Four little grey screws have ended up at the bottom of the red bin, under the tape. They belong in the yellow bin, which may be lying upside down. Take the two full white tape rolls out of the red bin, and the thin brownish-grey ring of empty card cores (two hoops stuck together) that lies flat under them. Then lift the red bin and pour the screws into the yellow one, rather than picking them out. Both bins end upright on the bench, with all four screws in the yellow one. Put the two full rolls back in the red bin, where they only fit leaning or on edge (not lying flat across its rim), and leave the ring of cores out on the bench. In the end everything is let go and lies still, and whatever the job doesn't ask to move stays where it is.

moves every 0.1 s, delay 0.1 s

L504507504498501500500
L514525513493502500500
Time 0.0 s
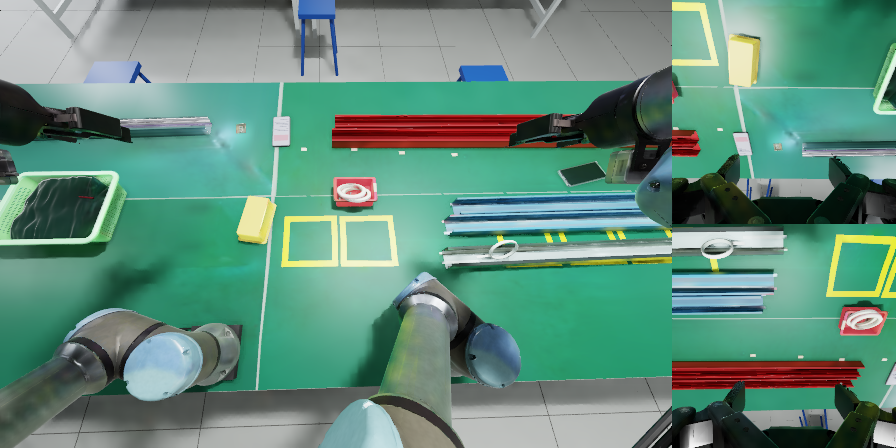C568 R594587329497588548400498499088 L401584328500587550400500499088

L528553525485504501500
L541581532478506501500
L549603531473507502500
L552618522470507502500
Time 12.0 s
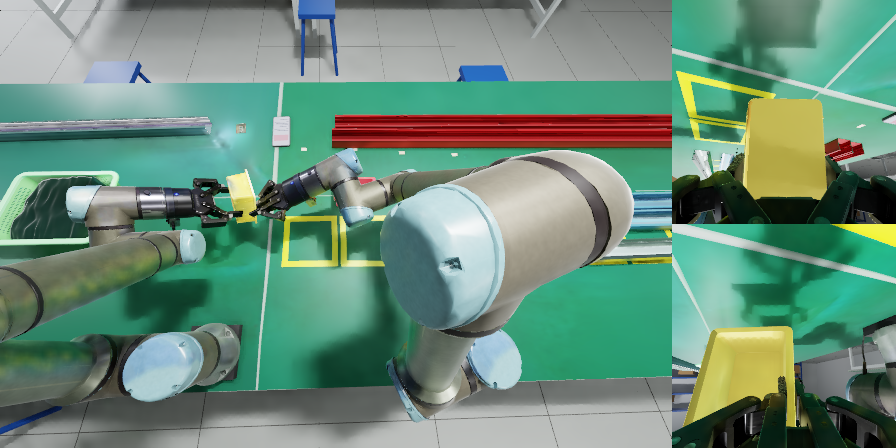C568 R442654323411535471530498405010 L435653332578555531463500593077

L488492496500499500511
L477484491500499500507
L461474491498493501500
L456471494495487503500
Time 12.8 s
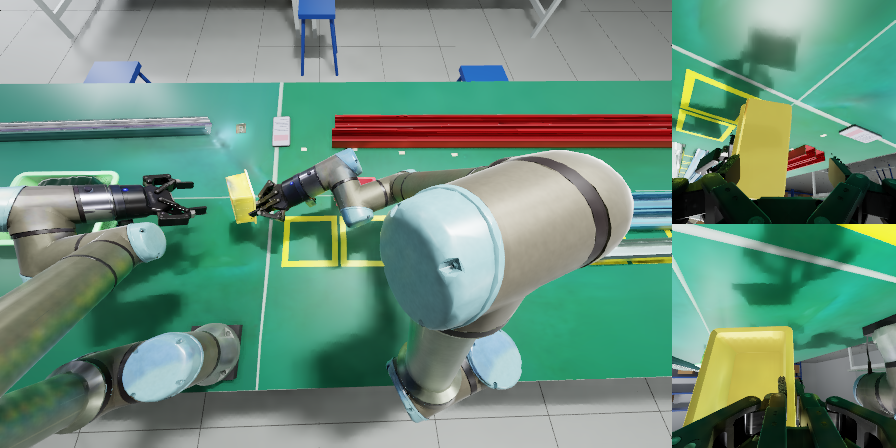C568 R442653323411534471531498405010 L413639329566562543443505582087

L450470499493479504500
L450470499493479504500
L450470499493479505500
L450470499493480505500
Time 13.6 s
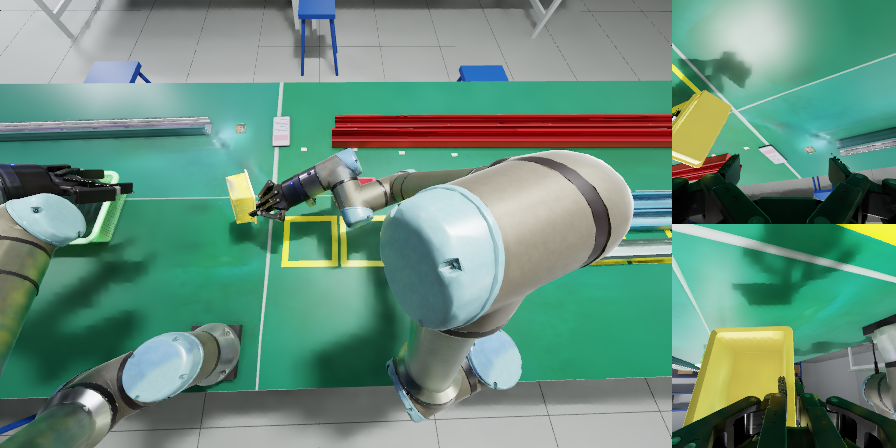C568 R442653323411534471531498405010 L377617328531577556409507541087

L468481498496487503500
L485492499498494501500
hold
hold
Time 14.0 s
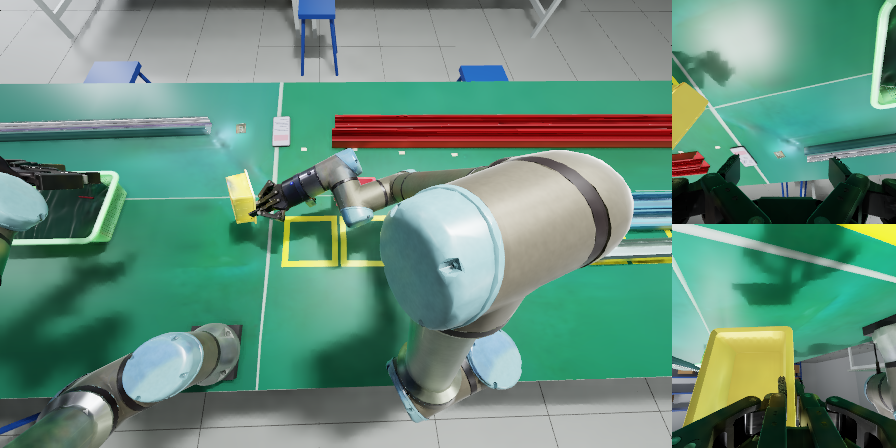C568 R442653323411534471531498405010 L367611328520580556404505527087

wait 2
R500505500504499493491
R500509500508498486491
R500511500511497480491
R500511501511498480491
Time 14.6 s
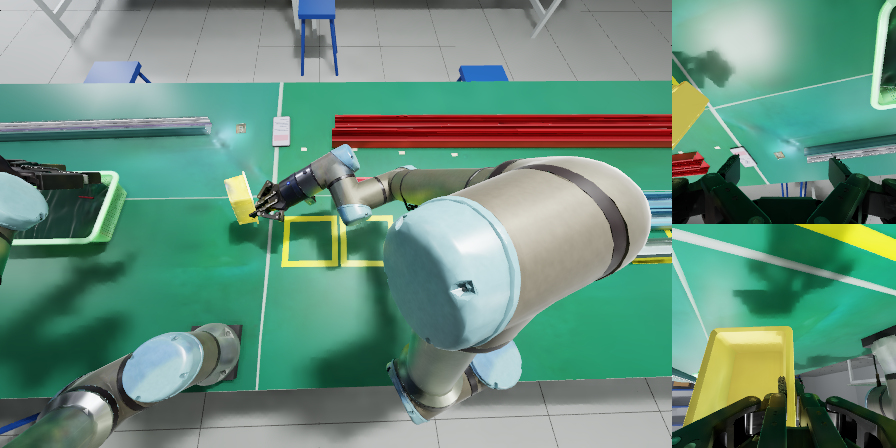C568 R442656322415545472532500405010 L367611328520581555404506527087

R500511501511498480491
R500511501511498480491
R501510501511498480491
R501510501511498480491
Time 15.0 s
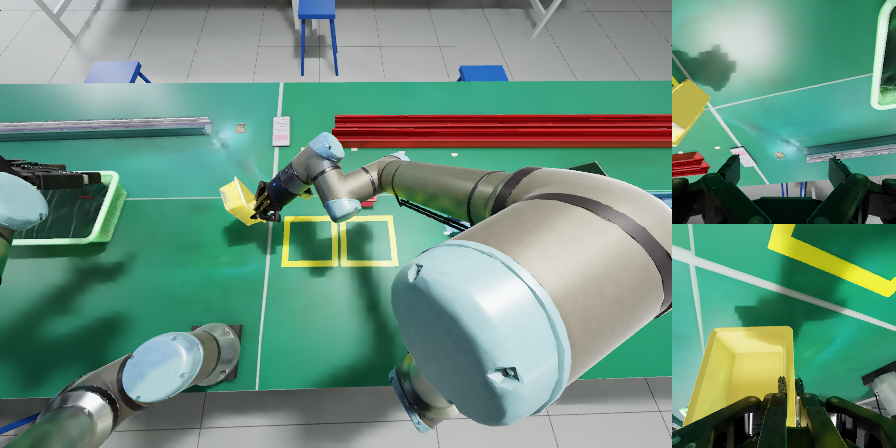C568 R442660323431568477535505407010 L367611328520581555404506527087

R501511501511498480491
R500510501511497480491
R500510501511498480491
R500510501511498480491
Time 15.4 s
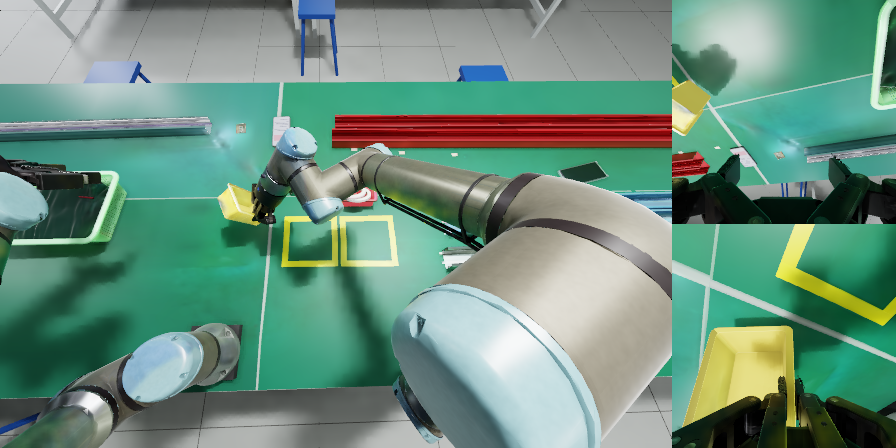C568 R442663323451586486540508409010 L367611328520581555404506527087

R501512501511498480491
R501512501511497480491
R501512501511498480491
R501511501511498480491
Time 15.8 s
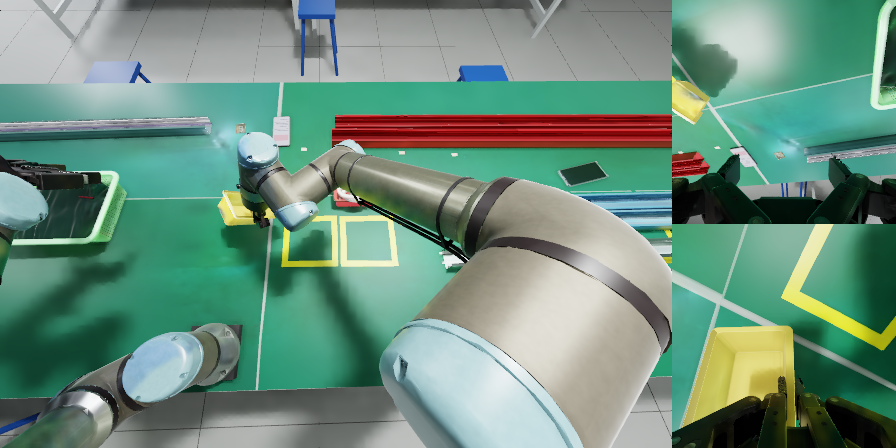C568 R443667323474597498545511411010 L367611328520581555404506527087

R501511501511498480491
R501511501511498480491
R501512501511498480491
R501511501511498480491
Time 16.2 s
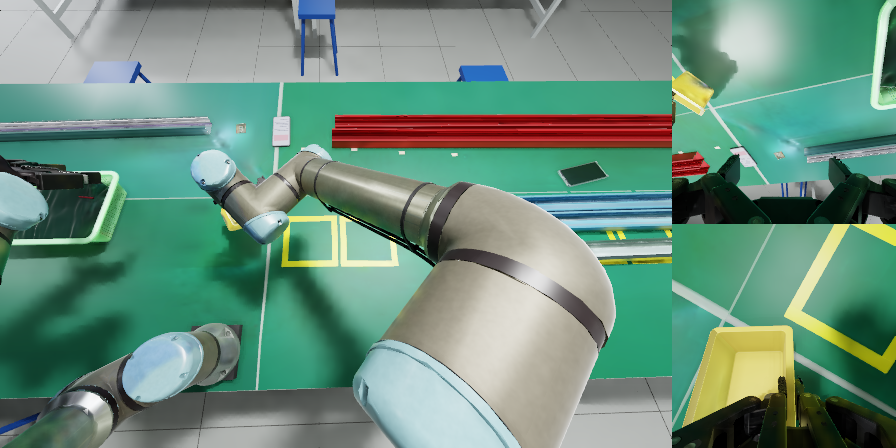C568 R443670324499599512550511414010 L367611328520581555404506527087

R501511502511498480491
R501510502511498480491
R501511501511498480491
R501510501511498480491
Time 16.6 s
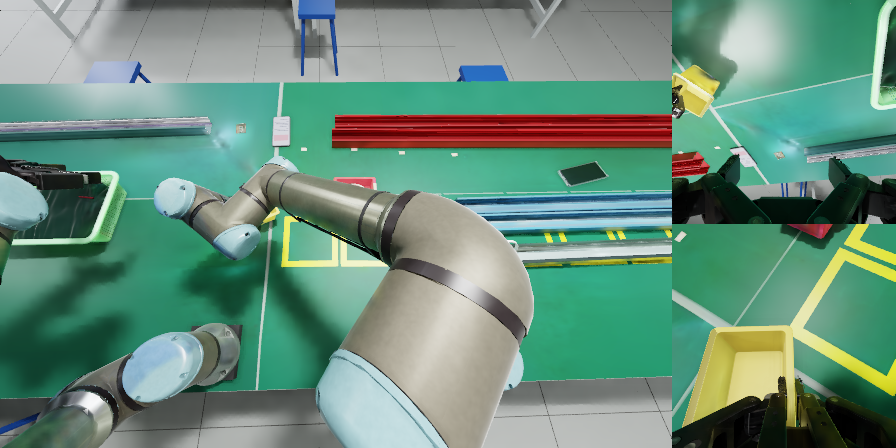C568 R443674324522594526555510417010 L367611328520581555404506527087

R501513501509498483491
R501516501507498487491
R501518500506499489491
R500513500504499493491
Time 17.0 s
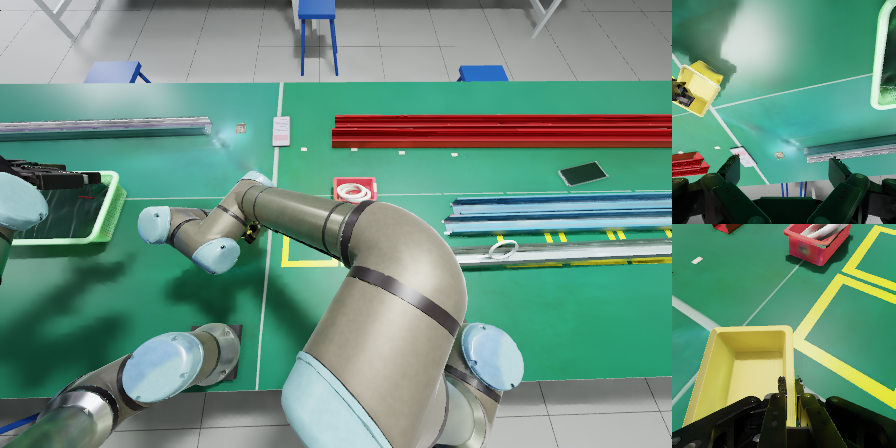C568 R444678324539584536558508419010 L367611328520581555404506527087

R500509501502500497491
R500504501500500500525
R501504500500500500525
R501503500500500499525
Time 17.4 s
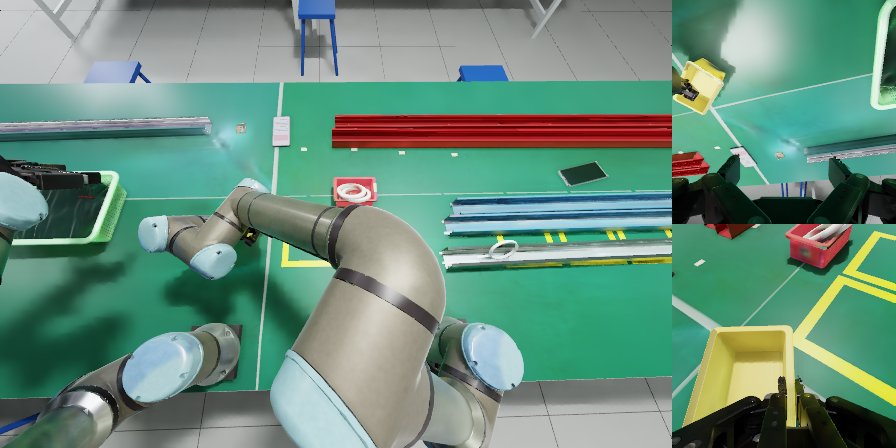C568 R443681324542582539559508420015 L367611328520581555404506527087

R501502501500500499513
R501487500
R501473500
R500458500500500500540
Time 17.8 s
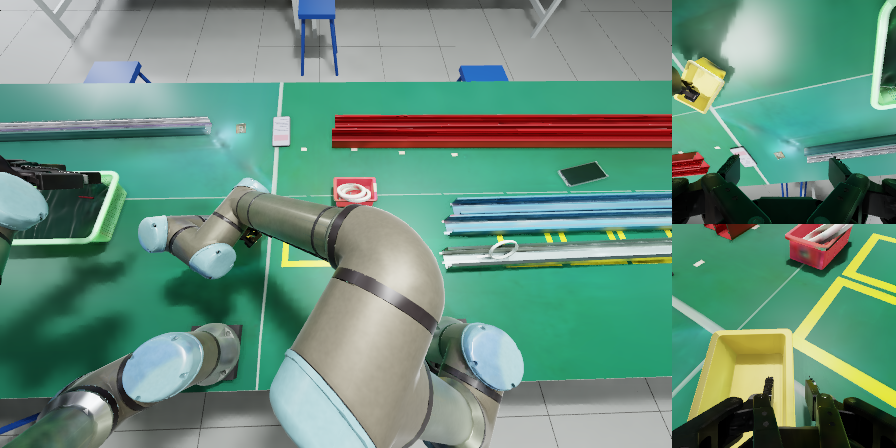C568 R444679324543581539559507420034 L367611328520581555404506527087

R499454501500500500540
R499449501500500500540
R500448500500500500538
R500465500500500501525
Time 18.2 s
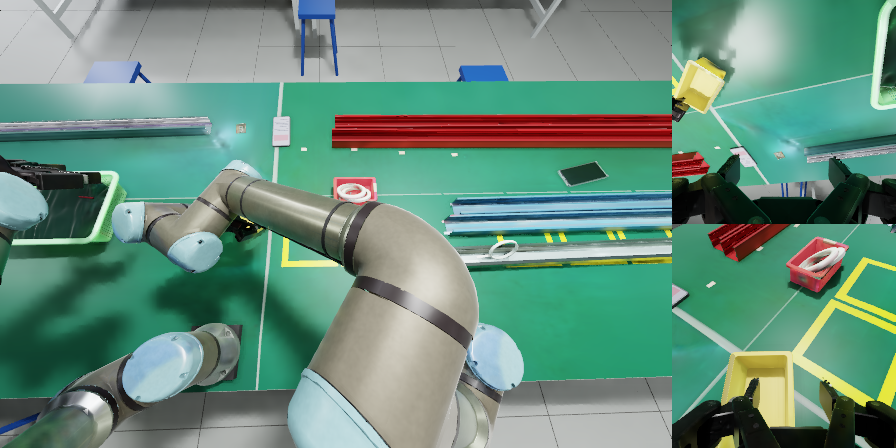C568 R443663325543581539559507420069 L367611328520581555404506527087

R500484500500500501512
hold
hold
hold
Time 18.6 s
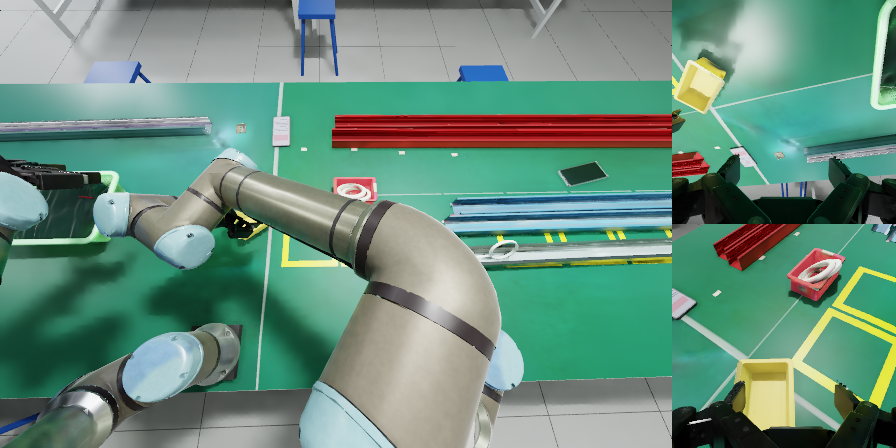C568 R443656324543582539559507420087 L367611328520581555404506527087

hold
R507502505498501499500
R524507516493505499500
R548514531487511499500
R571520541480517501500
R589522544475521503500
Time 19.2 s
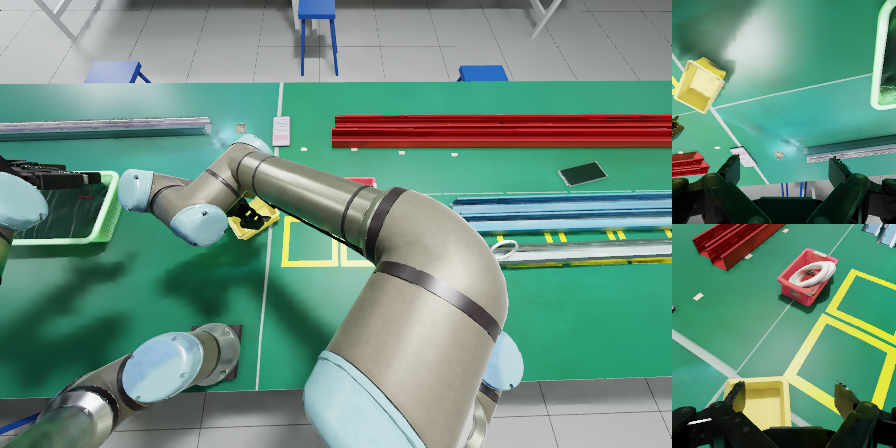C568 R454660331546585526552498415087 L367611328520581555404506527087

R600520541472524507500
R603516534471526510500
R599512526473528514500
R591507519475528516500
